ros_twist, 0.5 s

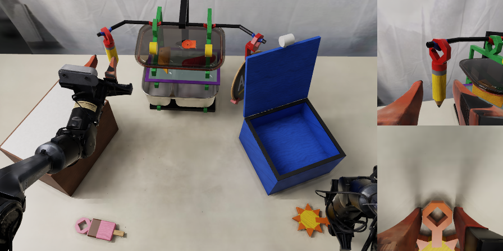R 189 -389 13, -2 -16 -99, -100 9 1, 44. L 502 181 251, 99 -12 -1, -12 -99 0, 39. Camera -20 -20 849, 50 0 -86, 1 -100 0

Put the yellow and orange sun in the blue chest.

right_twist: {linear: {x: 0.007, y: -0.003, z: 0.006}, angular: {x: 0.00, y: -0.02, z: 0.00}}
right_gripper: {position: 0.025}
left_twist: {linear: {x: 0.000, y: 0.000, z: 0.000}, angular: {x: 0.00, y: 0.01, z: 0.00}}
left_gripper: {position: 0.040}
